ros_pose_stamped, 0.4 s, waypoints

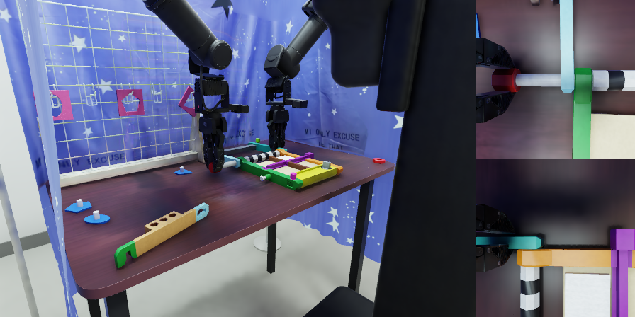R 394 -157 24, -4 0 -100, 0 100 0, 16. L 356 158 27, 0 0 -100, -100 -1 0, 32. Camera -332 594 281, 76 -59 -27, -61 -79 -1
right_pose: {position: {x: 0.3940, y: -0.1570, z: 0.0242}, orientation: {x: 0.002, y: -1.000, z: -0.002, w: 0.019}}
right_gripper: {position: 0.0161}
left_pose: {position: {x: 0.3555, y: 0.1581, z: 0.0267}, orientation: {x: 0.709, y: -0.705, z: 0.001, w: 0.001}}
left_gripper: {position: 0.0318}

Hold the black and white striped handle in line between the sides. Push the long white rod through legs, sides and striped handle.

right_pose: {position: {x: 0.3946, y: -0.1571, z: 0.0245}, orientation: {x: 0.003, y: -1.000, z: -0.001, w: 0.019}}
right_gripper: {position: 0.0000}
left_pose: {position: {x: 0.3565, y: 0.1341, z: 0.0266}, orientation: {x: 0.709, y: -0.705, z: 0.002, w: 0.001}}
left_gripper: {position: 0.0000}
